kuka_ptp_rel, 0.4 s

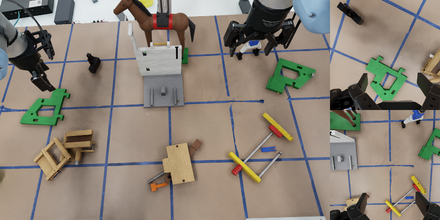R joints 91 -84 86 -94 -90 2, 543 -228 315, 0 1 -100, -1 -100 -1, 87. L joints -73 -103 -99 -66 89 81, 580 408 176, 2 -1 -100, -91 -42 -1, 88. Camera 175 -20 791, 40 4 -91, -2 -100 -5

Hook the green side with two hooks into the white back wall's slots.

L: PTP_REL {A1 3.95, A2 -4.37, A3 -1.34, A4 5.12, A5 0.61, A6 17.14}
